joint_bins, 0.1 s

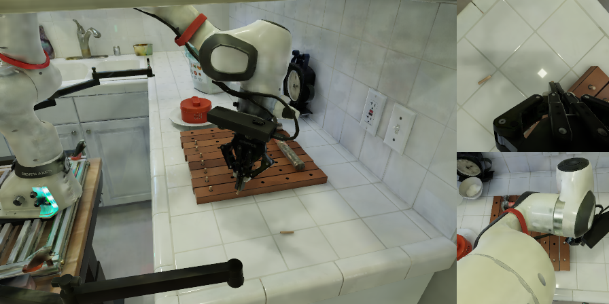R joints -22 15 -1 -115 -15 121 -61, 495 -266 79, -22 -16 -96, -71 70 5, 4. Camera 344 -796 500, 19 83 -52, 97 -23 0

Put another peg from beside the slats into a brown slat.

124 120 128 117 144 135 112 0
